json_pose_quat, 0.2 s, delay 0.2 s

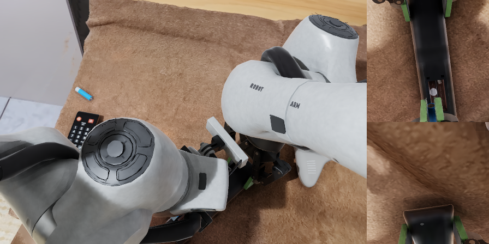R 469 -28 24, -28 20 -94, -55 -83 -1, 49. L 371 48 73, 22 -15 -96, -56 -83 0, 10. Camera 152 -5 750, 48 13 -87, 27 -96 0
{"right": {"position": [0.469, -0.028, 0.024], "rotation": [0.055, -0.943, 0.283, 0.164], "gripper": 0.049}, "left": {"position": [0.371, 0.048, 0.073], "rotation": [0.038, 0.948, -0.290, 0.127], "gripper": 0.010}}

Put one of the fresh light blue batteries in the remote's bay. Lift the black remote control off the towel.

{"right": {"position": [0.464, -0.038, 0.016], "rotation": [0.049, -0.943, 0.285, 0.166], "gripper": 0.009}, "left": {"position": [0.368, 0.022, 0.060], "rotation": [0.040, 0.950, -0.279, 0.135], "gripper": 0.000}}
